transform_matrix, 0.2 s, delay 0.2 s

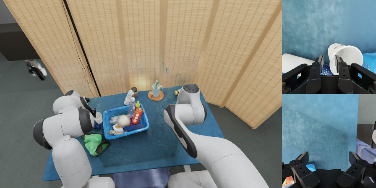R 333 -250 315, 3 -1 -100, -100 -1 -3, 85. L 571 394 88, 3 -19 -98, 19 -96 19, 26. Camera -83 -13 1096, 66 -2 -76, -6 -100 -3
right matrix: 0.006 -1.000 0.025 0.333 -1.000 -0.006 -0.008 -0.250 0.008 -0.025 -1.000 0.315; gripper: 0.085
left matrix: 0.980 0.193 0.035 0.571 0.197 -0.962 -0.191 0.394 -0.003 0.194 -0.981 0.088; gripper: 0.026

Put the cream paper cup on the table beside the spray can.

left matrix: 0.980 0.194 0.035 0.558 0.197 -0.960 -0.201 0.410 -0.005 0.204 -0.979 0.164; gripper: 0.049
